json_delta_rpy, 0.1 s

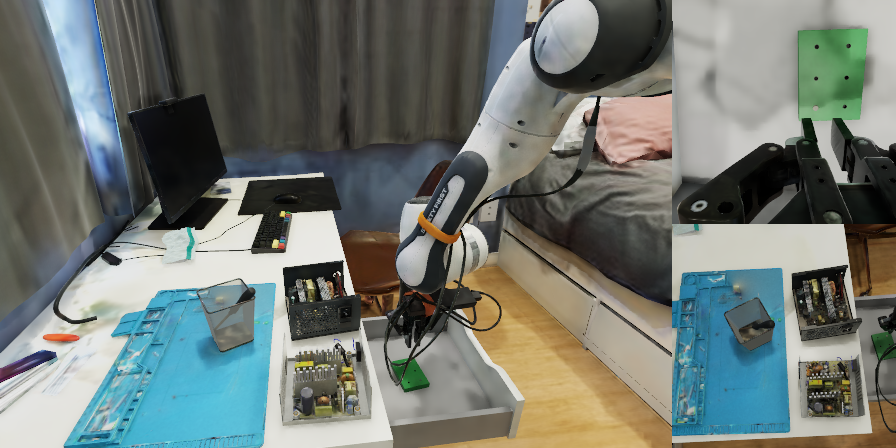R 557 11 -65, -1 1 -100, 22 97 1, 15. Camera -1 456 535, 83 -38 -40, -43 -90 -2

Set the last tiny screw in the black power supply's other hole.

{"arm": {"position": {"x": 0.4, "y": 0.1, "z": -0.1}}}
